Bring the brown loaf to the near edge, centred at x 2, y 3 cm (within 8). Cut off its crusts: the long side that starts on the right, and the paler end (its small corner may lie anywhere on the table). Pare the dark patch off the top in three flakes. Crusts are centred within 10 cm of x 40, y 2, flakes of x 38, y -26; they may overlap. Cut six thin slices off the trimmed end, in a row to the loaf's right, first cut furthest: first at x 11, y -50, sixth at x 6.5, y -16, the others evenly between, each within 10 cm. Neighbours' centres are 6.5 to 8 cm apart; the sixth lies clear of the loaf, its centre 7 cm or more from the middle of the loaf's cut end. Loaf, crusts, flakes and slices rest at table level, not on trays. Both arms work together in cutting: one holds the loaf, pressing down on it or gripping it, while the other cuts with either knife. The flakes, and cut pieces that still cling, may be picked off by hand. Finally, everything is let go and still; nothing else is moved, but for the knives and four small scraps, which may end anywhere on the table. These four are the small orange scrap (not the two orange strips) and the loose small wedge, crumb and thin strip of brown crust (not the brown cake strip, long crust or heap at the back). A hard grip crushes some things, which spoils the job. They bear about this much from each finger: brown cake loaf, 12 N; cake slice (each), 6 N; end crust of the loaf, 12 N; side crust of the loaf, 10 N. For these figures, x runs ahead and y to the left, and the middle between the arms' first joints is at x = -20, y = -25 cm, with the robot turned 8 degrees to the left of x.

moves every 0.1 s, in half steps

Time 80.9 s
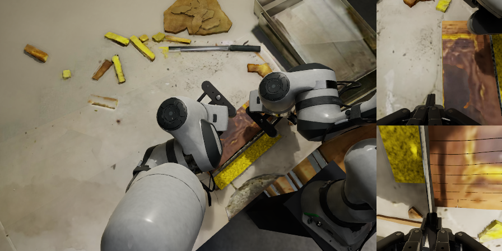C572 R584730334538591516440512579017e627577293 L519717323532591526564500423000e482585218

R501516513508498498490
R498518511508498498490
R496512509507498497490
R496508509506498499490
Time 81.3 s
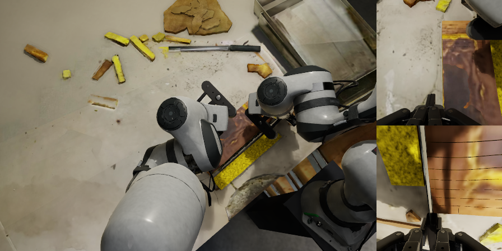C572 R584733334539590518440511579017e625578295 L519717323532591526564500423000e482585218

R503504507504498498490
R512502501501500496490
R517502497499500494490
R520502492496500492490
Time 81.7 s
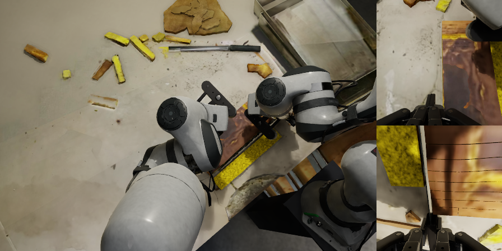C572 R584733334540590518440511579017e624578296 L519717323532591526564500423000e482585218

R519502489496500492490
R518502483493500493490
R520502477491500492490e520510509
R519502475488500492490e520512509
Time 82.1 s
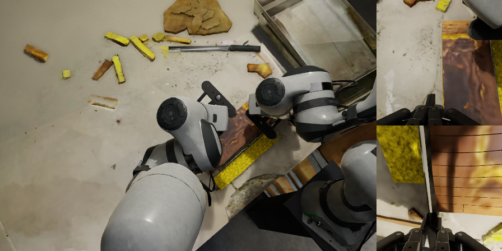C572 R586733334543589517440513579017e624578296 L519717323532591526564500423000e482585218

R514504476490500493490
R508504477491498496490
R505504479492498497490
R505504479492498497490
